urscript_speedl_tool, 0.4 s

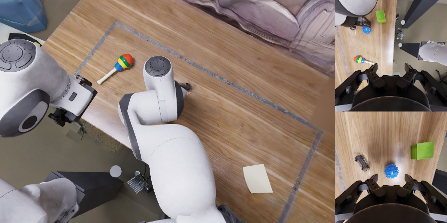R -27 906 273, 0 100 0, -49 0 -87, 85. L -268 696 196, -2 100 0, -49 -1 -87, 85. Camera 992, 0 97 25, 100 0 0

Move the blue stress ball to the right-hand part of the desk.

speedl(in_tool([0.001, 0.002, 0.007, 0.00, 0.00, 0.00]), a=5) # right
rq_move(0) # right
speedl(in_tool([0.000, 0.000, 0.000, 0.00, 0.00, 0.00]), a=5) # left
rq_move(0) # left
